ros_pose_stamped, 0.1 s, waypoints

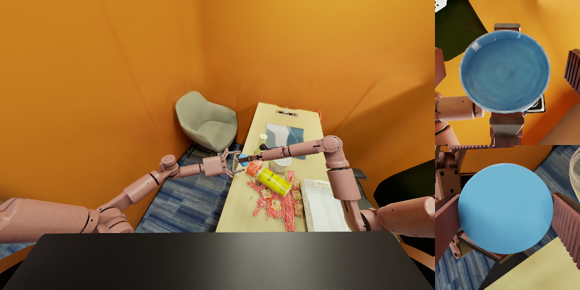R 464 -129 263, 27 74 -61, 53 -64 -55, 61. L 466 -122 255, 22 -98 0, 80 18 57, 81. Base. Camera 60 0 795, 69 0 -73, -1 -100 0
right_pose: {position: {x: 0.4638, y: -0.1286, z: 0.2626}, orientation: {x: -0.875, y: -0.201, z: -0.240, w: 0.371}}
right_gripper: {position: 0.0610}
left_pose: {position: {x: 0.4663, y: -0.1224, z: 0.2546}, orientation: {x: 0.585, y: 0.396, z: -0.258, w: 0.659}}
left_gripper: {position: 0.0809}
base: {forward: 0.0000, left: 0.0000, turn_left: 0.000}

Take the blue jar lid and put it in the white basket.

right_pose: {position: {x: 0.4619, y: -0.1307, z: 0.2659}, orientation: {x: -0.874, y: -0.201, z: -0.240, w: 0.372}}
right_gripper: {position: 0.0557}
left_pose: {position: {x: 0.4663, y: -0.1187, z: 0.2563}, orientation: {x: 0.585, y: 0.395, z: -0.259, w: 0.659}}
left_gripper: {position: 0.0814}
base: {forward: -0.0003, left: 0.0000, turn_left: 0.001}
